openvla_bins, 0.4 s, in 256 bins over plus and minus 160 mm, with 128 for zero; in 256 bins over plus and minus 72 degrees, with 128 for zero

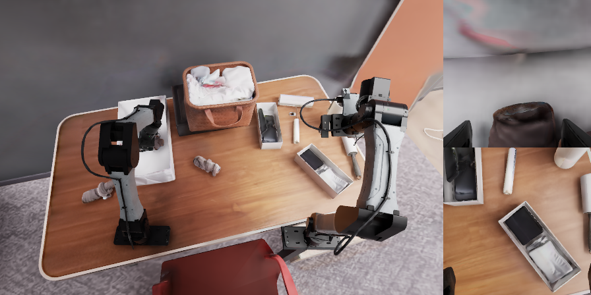R 366 -58 788, -1 6 100, 100 1 1, 98. L -353 -18 1087, -50 41 76, -11 -90 42, 67. Camera 956, -1 -51 -86

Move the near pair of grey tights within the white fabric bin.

128 128 128 128 128 128 255 128 128 129 128 128 128 173
